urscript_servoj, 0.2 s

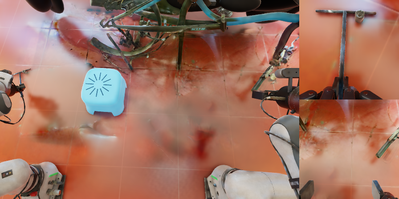R joints -2 -64 -9 -164 -6 127 -7, 348 -530 383, 47 0 -88, 1 -100 0, 89. L joints 24 21 3 -148 2 193 -3, 480 713 46, 36 19 -91, 44 -90 -1, 11. Camera 85 -87 1034, 33 1 -94, 2 -100 -1
servoj([-0.0318, -1.1183, -0.1634, -2.8558, -0.0989, 2.2237, -0.1181]) # right
rq_move(1) # right
servoj([0.4128, 0.3695, 0.0537, -2.5837, 0.0436, 3.3642, -0.0496]) # left
rq_move(223) # left

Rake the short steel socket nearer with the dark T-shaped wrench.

servoj([0.4094, 0.3659, 0.0553, -2.5778, 0.0433, 3.3527, -0.0498]) # left
rq_move(254) # left
